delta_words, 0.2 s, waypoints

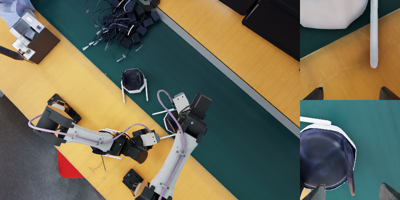R 138 799 34, 7 98 19, 89 -15 42, 45. L -13 926 -73, 62 76 19, 31 -2 -95, 46. Camera 983, -2 99 12, 100 2 0

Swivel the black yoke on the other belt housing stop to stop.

R right 10 down 5 near 12 tipnear 6 ccw 4 open 1 L right 27 down 6 near 14 tipaway 3 cw 3 tipright 4 close 1
